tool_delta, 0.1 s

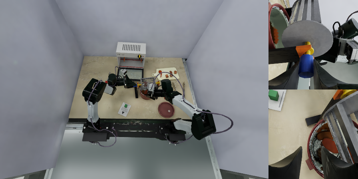R 127 849 405, -81 52 26, 21 -16 96, 31. L 23 819 477, 99 -1 13, 1 -98 -18, 23. Camera 979, 2 88 47, 100 -2 0

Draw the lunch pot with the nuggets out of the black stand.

R493497509501500500499 L500499501501497495477
